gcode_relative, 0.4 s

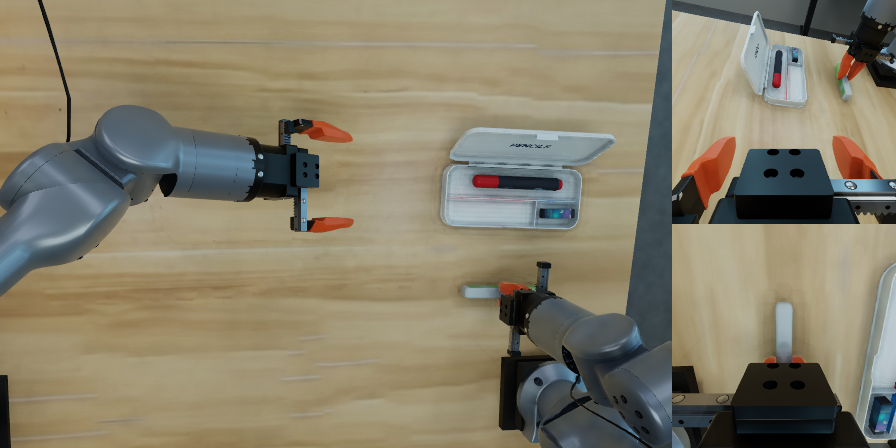R 150 -337 30, 1 1 -100, 100 -4 1, 15. L 320 -91 131, -10 -84 -53, -99 2 17, 90. Camera 341 -15 734, -12 -11 -99, 0 -99 11

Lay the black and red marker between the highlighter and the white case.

T1 G91 G1 X0.6 Y-0.3 Z0.9 A0.2 B0.2 C0.5 S29.0
T2 G91 G1 X0.0 Y0.0 Z0.0 A0.0 B0.0 C0.0 S90.6
